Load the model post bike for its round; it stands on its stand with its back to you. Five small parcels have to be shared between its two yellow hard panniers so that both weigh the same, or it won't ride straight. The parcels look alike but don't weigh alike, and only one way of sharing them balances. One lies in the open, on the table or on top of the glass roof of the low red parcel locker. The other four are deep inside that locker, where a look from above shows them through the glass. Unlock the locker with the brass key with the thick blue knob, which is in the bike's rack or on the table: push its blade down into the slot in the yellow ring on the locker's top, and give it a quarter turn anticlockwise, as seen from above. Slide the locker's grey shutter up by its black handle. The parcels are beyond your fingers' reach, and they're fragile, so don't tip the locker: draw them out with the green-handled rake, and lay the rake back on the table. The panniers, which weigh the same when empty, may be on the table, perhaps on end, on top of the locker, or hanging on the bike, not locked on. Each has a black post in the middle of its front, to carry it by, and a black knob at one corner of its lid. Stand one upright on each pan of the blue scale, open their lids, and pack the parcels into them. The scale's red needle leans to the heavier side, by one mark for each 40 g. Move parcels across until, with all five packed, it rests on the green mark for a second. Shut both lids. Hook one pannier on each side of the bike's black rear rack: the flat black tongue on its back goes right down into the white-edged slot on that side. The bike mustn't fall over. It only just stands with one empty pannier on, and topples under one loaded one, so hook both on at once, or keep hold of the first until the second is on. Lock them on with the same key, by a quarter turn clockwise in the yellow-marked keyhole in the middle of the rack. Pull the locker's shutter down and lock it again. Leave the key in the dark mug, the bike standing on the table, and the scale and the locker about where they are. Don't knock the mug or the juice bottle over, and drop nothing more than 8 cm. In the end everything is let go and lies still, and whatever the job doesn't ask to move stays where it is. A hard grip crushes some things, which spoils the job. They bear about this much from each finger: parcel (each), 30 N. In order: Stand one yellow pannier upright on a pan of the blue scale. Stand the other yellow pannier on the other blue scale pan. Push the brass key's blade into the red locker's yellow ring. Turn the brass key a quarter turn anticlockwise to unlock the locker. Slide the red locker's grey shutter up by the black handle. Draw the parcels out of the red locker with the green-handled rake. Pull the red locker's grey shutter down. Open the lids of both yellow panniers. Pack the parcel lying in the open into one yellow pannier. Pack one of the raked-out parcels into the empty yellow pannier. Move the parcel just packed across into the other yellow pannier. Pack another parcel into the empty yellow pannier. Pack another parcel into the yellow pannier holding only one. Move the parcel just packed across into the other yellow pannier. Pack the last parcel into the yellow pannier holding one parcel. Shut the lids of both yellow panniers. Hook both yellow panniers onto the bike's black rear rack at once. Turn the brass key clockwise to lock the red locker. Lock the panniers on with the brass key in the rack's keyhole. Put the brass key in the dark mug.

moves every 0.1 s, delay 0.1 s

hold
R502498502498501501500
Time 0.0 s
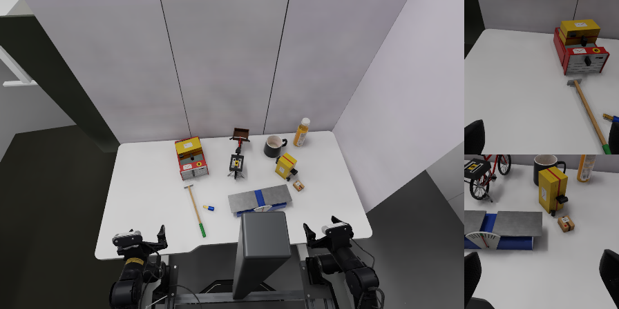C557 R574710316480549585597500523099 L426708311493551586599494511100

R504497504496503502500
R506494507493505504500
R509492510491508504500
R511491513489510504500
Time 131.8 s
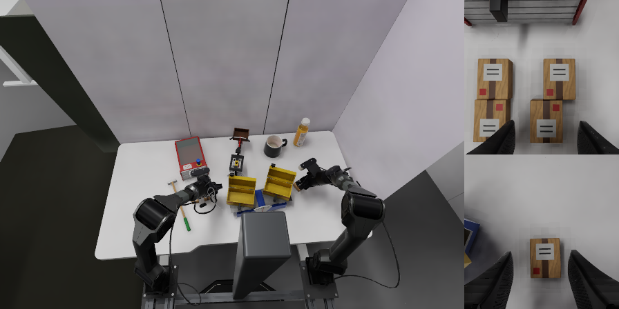C557 R579754378467588535583510554045 L468756367490593535597501526049

R502506499
R502505498
R502505498
R502505498
R502504499
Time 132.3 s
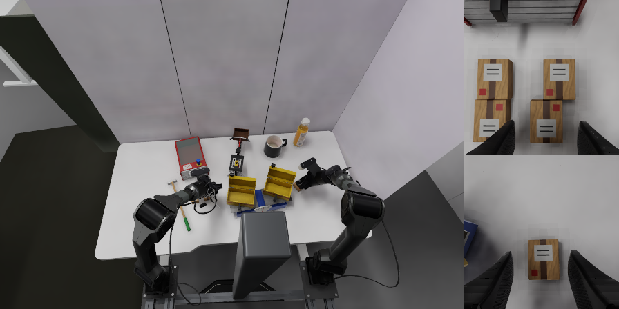C557 R580755378467588534583510554045 L468756367490593535597501526049

R501503499
hold
hold
hold
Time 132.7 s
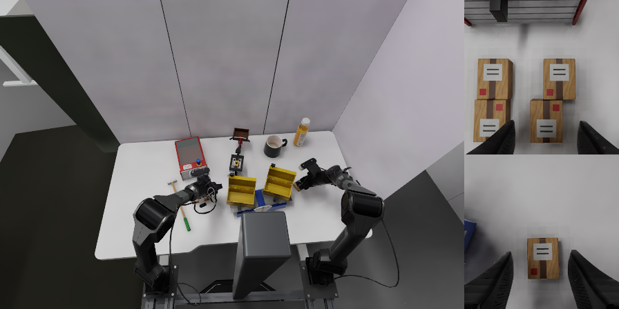C557 R580755378467588534584511554045 L468756367490593535597501526049

R500509501500499500500
R499517502
R499522503
R498522505
R497521505
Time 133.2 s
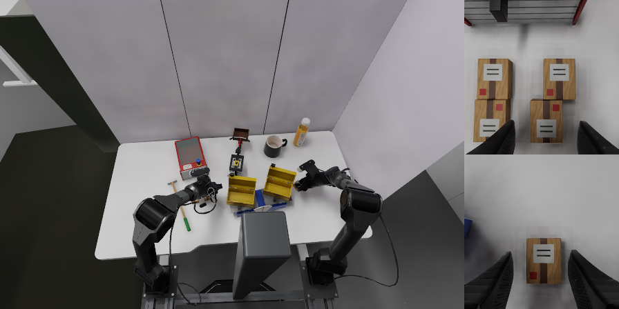C557 R579761379465588532582512556045 L468756367490593535597501526050

R496520505
R497513502
R497507501
R498503500
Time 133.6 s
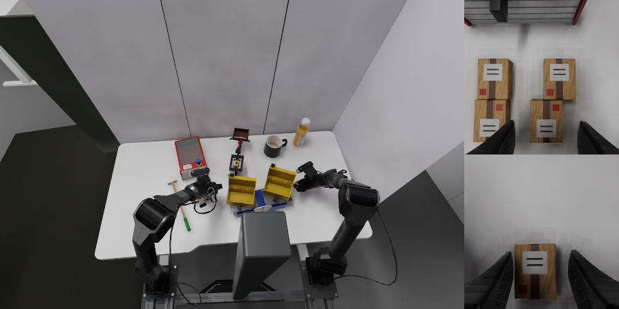C557 R579766380466588533583511555045 L468756367490593535597501526050

R498502499
R498502499500500500495
R498501499500500500495
R498501499500500500494
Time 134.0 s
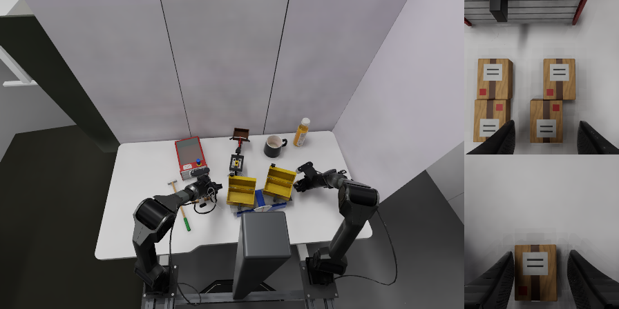C557 R579766380466588533583511555041 L468756367490593535597501526050

R499501499500500500494
R500501500500500500494
R501500500500500500494
R501500500500500500494
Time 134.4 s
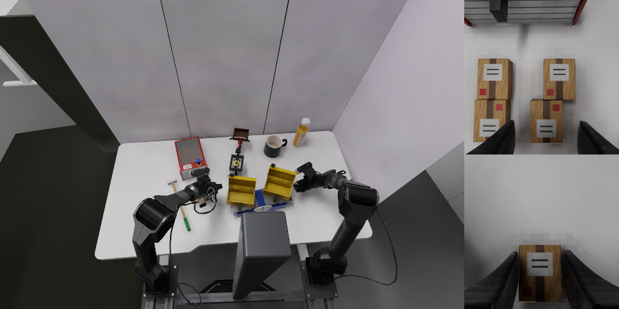C557 R579766380466588533583511555035 L468756367490593535597501526050

R501500501500500499495
R501500501500500499495
R503488501500500500507
R504476502
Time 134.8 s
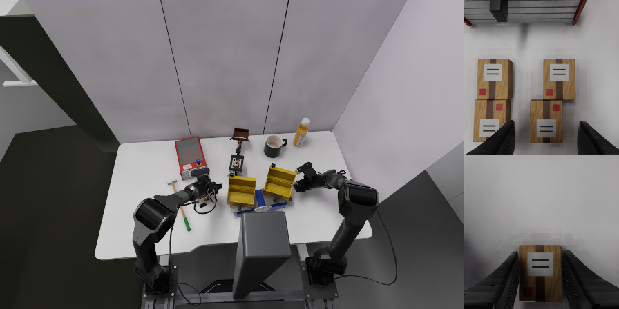C557 R579766380466588533583512555035 L468756367490593535597501526050

R503463491500503499500
R500451481501506499500
R497457470501510499500
R493469462500512500500
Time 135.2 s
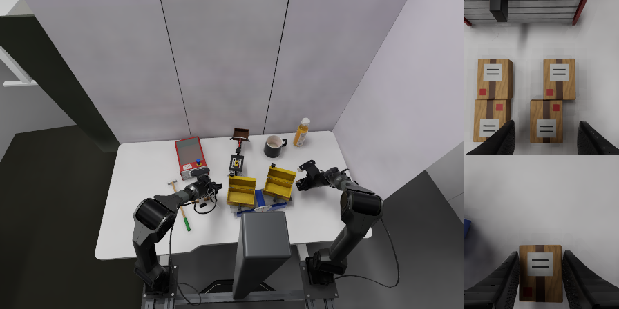C557 R580755375470589535586510550035 L468756367490593535597501526050

R491478458500512500500
R493485472501509500500
R494482476502511499500
R493479475502513498500
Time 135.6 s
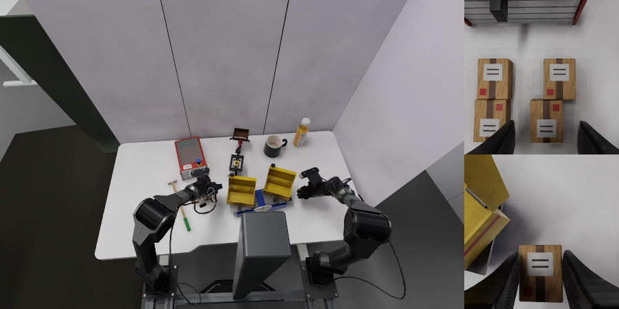C557 R577750362473589536591512540035 L468756367490593535597501526050

R491477471502515497500
R487474473502518497500
R485470478502522497500
R483471485502525497500
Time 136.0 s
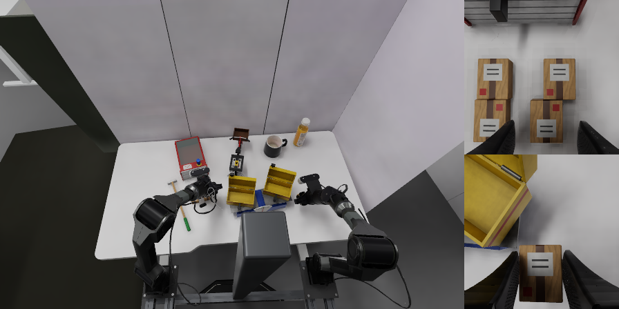C557 R572743353483590540597508523035 L468756367490593535597501526050

R482474489502526497500
R481480501502527497500
R480482515503527497500
R482487529504524498500
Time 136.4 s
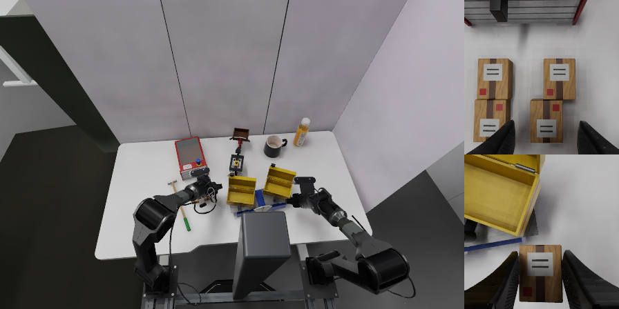C557 R566738350499591542600503496035 L468756367490593535597501526050

R485494532504519498500
R488497530503514499500
R491498525503510499500
R492497521503508499500
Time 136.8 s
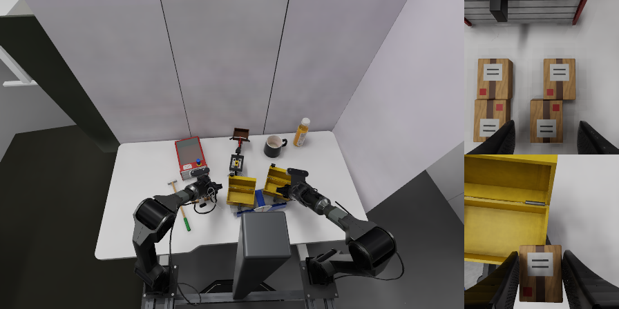C557 R561738358508590542597502478035 L468756367490593535597501526050

R495495514502505499500
R497495513502504499500
R497496512502503498500
R496496512502503498500
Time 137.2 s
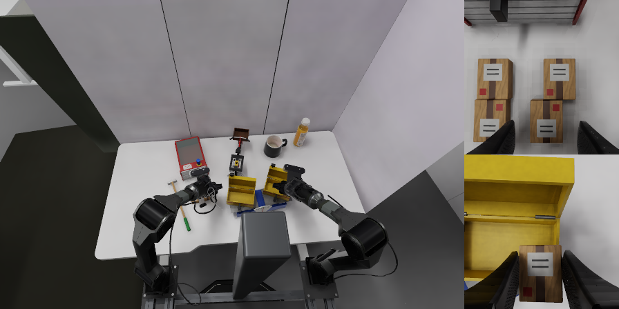C557 R559739362510590542596501473035 L468756367490593535597501526050

R496496512502504499500
R497496512502504499500
R497496512502504499500
R498495510502502499500
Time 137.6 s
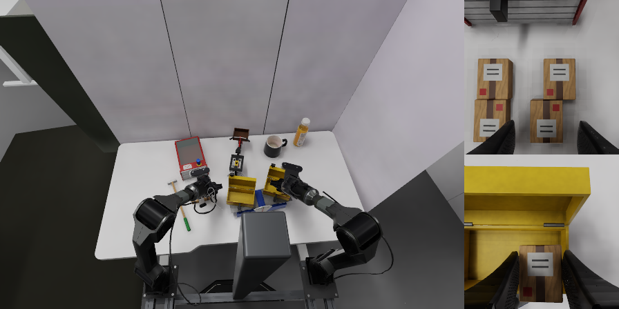C557 R557740364512590542595501470035 L468756367490593535597501526050

R499494508503501499500
R500494506
R501494505
R501494504
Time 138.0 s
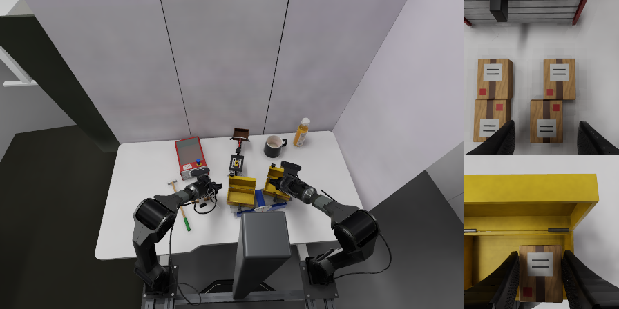C557 R557740365513590542595501469035 L468756367490593535597501526050

R501494503
R501494503
R501494503
R500495503
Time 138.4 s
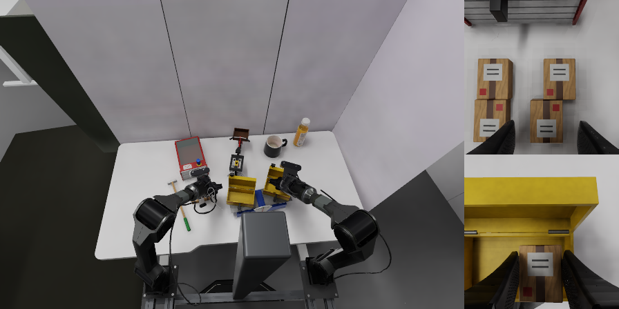C557 R557740366513589543595501469035 L468756367490593535597501526050

R500497502
R500498501
hold
hold
